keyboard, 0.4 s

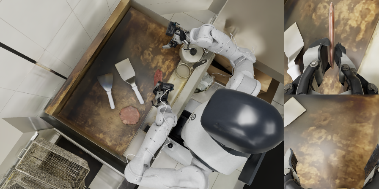R 141 1019 470, -79 57 23, 29 2 96, 120. L 111 1107 207, -10 44 89, 93 35 -6, 7. Camera 1209, 1 99 13, 100 -1 0

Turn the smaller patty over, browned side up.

L> a1 r2 w52 i4 q15 l37 x4
